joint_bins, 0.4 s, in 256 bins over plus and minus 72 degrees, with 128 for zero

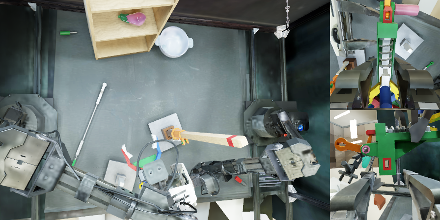R joints 28 36 27 9 -92 -5, -237 35 184, -28 83 47, 95 32 0, 44. L joints -25 19 -30 -1 100 -137, -202 66 247, 0 0 -100, -36 93 0, 25. Camera -4 200 850, 6 -26 -96, -1 -97 26

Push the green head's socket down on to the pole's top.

128 128 128 128 128 128 179 128 129 128 128 128 128 57
